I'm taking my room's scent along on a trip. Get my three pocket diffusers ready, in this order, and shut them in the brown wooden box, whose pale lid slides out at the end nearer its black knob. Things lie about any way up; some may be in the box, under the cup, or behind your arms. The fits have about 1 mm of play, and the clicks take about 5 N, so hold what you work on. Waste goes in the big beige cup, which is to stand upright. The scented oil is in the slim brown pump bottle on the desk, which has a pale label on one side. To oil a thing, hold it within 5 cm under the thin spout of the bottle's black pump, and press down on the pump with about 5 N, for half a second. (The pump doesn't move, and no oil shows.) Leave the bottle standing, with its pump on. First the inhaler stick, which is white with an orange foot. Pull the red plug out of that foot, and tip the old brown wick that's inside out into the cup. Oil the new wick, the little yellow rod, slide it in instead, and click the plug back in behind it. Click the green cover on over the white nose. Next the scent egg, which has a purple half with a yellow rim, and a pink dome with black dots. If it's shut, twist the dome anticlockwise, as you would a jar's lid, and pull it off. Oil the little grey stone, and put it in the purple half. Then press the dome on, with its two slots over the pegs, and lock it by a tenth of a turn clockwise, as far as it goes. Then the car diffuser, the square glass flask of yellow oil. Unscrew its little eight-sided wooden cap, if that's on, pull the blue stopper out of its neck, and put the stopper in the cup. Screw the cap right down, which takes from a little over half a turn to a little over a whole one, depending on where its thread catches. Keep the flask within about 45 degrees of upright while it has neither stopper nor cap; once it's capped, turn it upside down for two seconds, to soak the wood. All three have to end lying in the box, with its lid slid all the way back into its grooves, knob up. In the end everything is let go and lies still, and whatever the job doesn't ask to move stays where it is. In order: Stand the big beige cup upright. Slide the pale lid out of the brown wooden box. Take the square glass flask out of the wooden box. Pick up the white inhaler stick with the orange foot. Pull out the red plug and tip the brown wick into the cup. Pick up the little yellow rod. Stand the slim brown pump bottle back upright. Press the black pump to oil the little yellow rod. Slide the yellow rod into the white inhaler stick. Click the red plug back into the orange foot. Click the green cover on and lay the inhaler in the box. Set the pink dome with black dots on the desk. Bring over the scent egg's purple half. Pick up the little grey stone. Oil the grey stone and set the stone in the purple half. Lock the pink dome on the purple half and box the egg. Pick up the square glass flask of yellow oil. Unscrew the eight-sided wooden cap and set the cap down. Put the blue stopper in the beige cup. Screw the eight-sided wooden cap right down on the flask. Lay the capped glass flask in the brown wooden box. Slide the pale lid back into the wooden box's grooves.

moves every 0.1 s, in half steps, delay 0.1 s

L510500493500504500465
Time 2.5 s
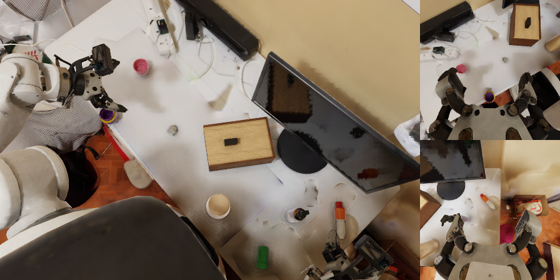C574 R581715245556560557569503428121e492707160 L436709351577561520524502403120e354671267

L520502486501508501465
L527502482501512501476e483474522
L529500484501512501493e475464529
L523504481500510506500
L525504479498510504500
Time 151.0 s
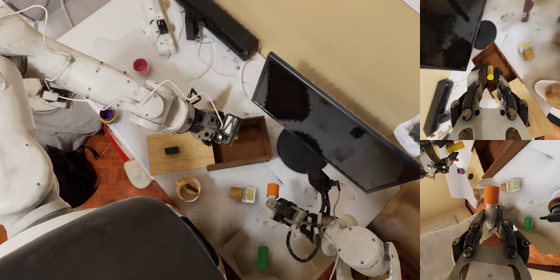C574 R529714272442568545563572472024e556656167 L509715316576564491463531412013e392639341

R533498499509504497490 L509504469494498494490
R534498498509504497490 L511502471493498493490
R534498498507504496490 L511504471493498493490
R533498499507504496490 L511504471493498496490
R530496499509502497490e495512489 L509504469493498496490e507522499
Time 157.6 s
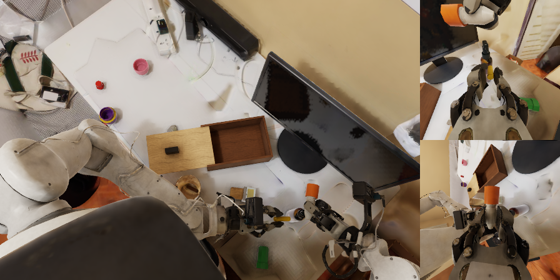C574 R552713272450559564567573485024e554658160 L542731263599510501502499400013e418696306

R501508501 L510500502
R500508503499498499490 L513500502
R499510501 L514500503
R500508500 L514500503
R500506500 L510500502e500504489
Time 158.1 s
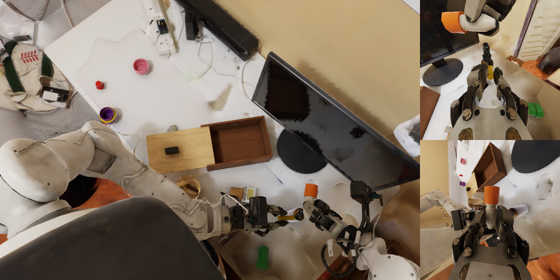C574 R552714272450559563567572485024e554659161 L544731263600510502502499400013e420697305

R500508500 L510500502e500506489
R500508500 L508502503
R501508501 L508504503499498501490
R501508501 L510502502
R499510501 L510502502
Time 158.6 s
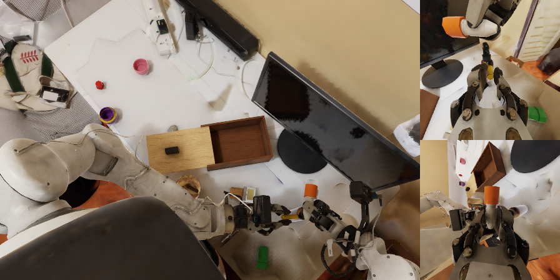C574 R552716272450560563567572485024e554659162 L547731264599510503503499400013e421697303

R500508500 L508500503
R500508500497498500490 L506500503
R500510500
R499510501
R501510501
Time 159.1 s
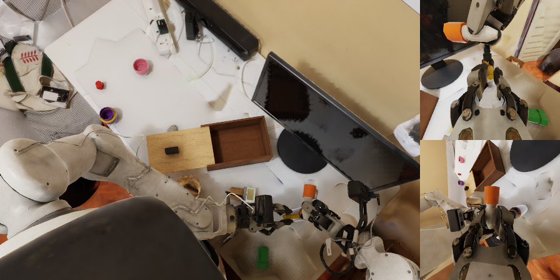C574 R552717272450560562568572485024e554660162 L548731264599510503503499400013e422697303

R500508500
R500504500
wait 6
R500502500
hold
R500504500
R500506500
R500504500
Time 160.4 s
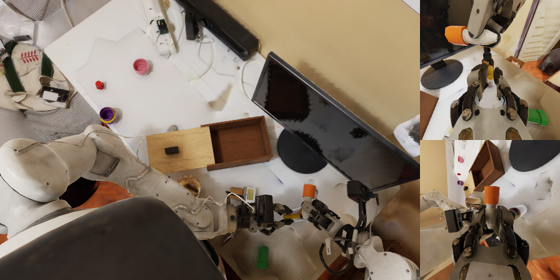C574 R552719272450560562567572484024e554660163 L548731264599510503503499400013e422697303

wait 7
R500502500
hold
R500504500
R500506500
R500504500
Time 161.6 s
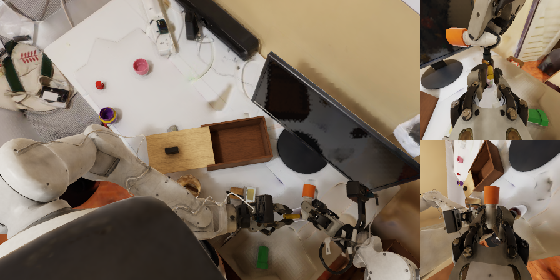C574 R552720272450560562568572485024e554660163 L548731264599510503503499400013e422697303

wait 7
R500502500
hold
R499504499
R499506499
R499506499
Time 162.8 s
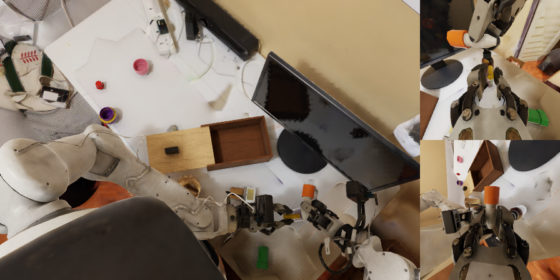C574 R552720272450560562568572485024e554660163 L548731264599510503503499400013e422697303

hold
hold
hold
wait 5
R501502501
R501504501
